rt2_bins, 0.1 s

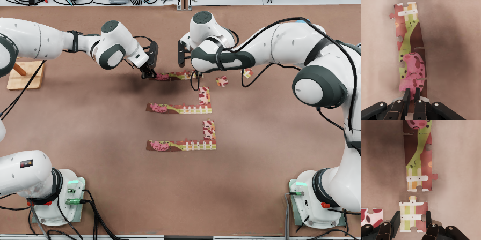R 539 -59 37, -1 0 -100, 100 3 -1, 44. L 540 159 16, -3 -37 -93, -100 9 0, 12. Camera -87 6 1038, 35 2 -94, 1 -100 -2

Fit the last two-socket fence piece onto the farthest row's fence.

0 128 129 127 128 128 128 161 128 128 128 128 128 128 220
